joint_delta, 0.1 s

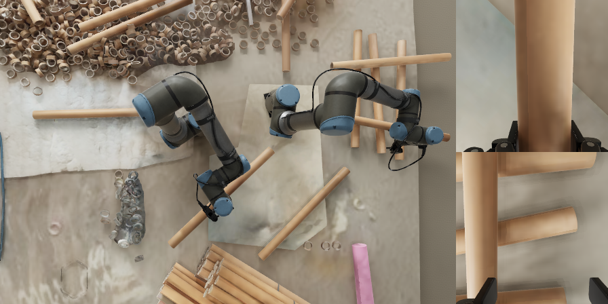R joints -203 -105 -97 -70 91 -1, -343 -691 147, 1 1 -100, -93 37 0, 87. L joints 108 -80 -124 -66 92 79, -403 223 144, 1 0 -100, 88 48 1, 47. Camera -211 247 1663, 1 -7 -100, -25 -96 7

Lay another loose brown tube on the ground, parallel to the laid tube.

R541473527507503565501 L586447495560499578460
